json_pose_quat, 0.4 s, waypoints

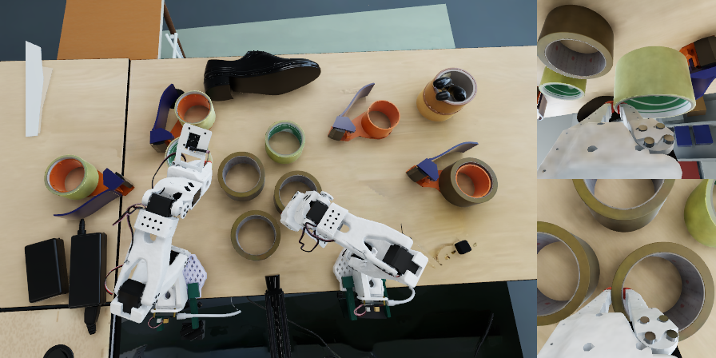R 118 -47 42, 20 22 -95, 77 -64 1, 9. L 200 125 130, 63 -23 -74, 36 93 1, 3. Camera 6 14 696, 26 -3 -96, -5 -100 2
{"right": {"position": [0.118, -0.047, 0.042], "rotation": [0.061, -0.895, -0.420, -0.139], "gripper": 0.009}, "left": {"position": [0.200, 0.125, 0.130], "rotation": [0.357, 0.174, 0.916, -0.060], "gripper": 0.003}}

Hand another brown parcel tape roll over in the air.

{"right": {"position": [0.121, -0.047, 0.080], "rotation": [0.055, -0.897, -0.418, -0.131], "gripper": 0.000}, "left": {"position": [0.199, 0.109, 0.135], "rotation": [0.353, 0.192, 0.914, -0.066], "gripper": 0.000}}
